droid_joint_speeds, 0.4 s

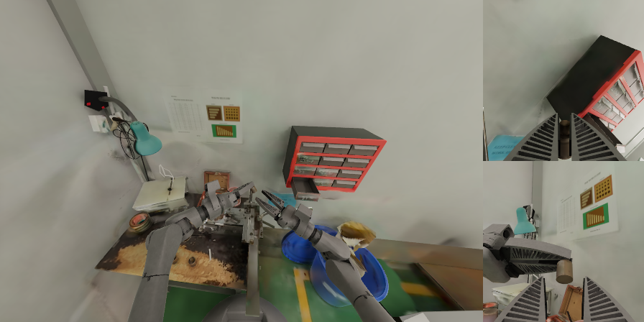R joints -63 -15 -1 -80 28 30 59, 502 -71 272, 60 77 22, 79 -62 0, 48. L joints 63 -4 -7 -117 -27 46 -42, 542 -19 307, 64 -77 -3, -57 -50 66, 13. Base. Camera 58 27 757, 84 0 -54, 0 -100 1

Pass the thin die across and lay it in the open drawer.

[0.11, 0.08, -0.10, -0.04, -0.14, -0.10, -0.16, 0.60, 0.00, 0.00, 0.00, 0.00, 0.00, 0.00, 0.00, 1.00, 0.000, 0.000, 0.000]
